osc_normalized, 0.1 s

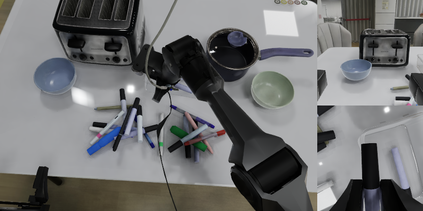R 456 -20 122, 29 15 -94, 88 -42 20, 15. L 181 284 193, 100 -3 4, -2 -100 -5, 88. Camera 111 -14 692, 42 1 -91, 3 -100 0

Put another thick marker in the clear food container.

[0.054, -0.042, 0.000, 0.001, -0.021, 0.054, 1.00, 0.000, 0.000, 0.000, 0.000, 0.000, 0.000, -1.00]
